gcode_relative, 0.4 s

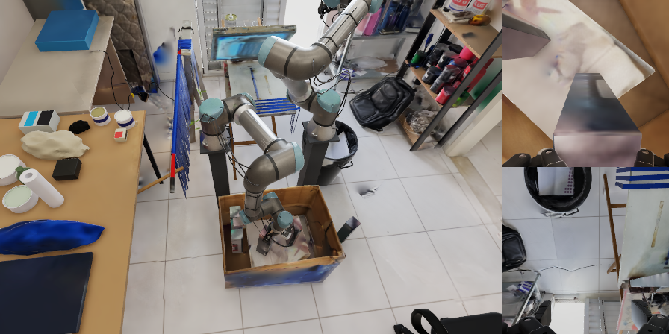R 372 -348 426, 48 -2 -88, 3 100 -1, 88. L -347 39 -452, 19 22 -96, -78 62 -1, 64. Camera -1037 220 1119, 60 -7 -79, -12 -99 0

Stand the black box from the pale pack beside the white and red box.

T2 G91 G1 X-0.2 Y0.4 Z17.1 A0.0 B0.0 C0.0 S24.8
